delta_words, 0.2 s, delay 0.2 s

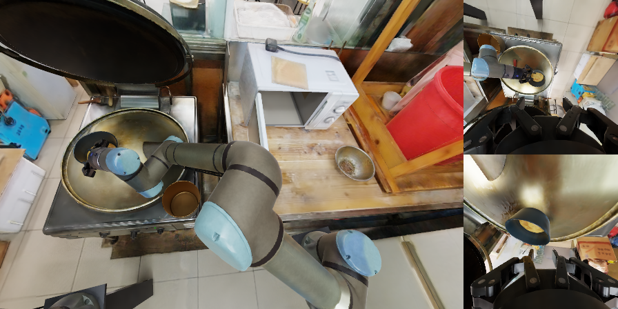R -468 677 338, -74 60 32, -22 24 -95, 46. L -508 344 195, -9 88 46, -98 2 -22, 88. Camera 763, 10 87 49, 99 -11 0

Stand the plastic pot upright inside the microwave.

R left 22 down 11 away 1 tipnear 1 ccw 1 tipleft 1 open 1
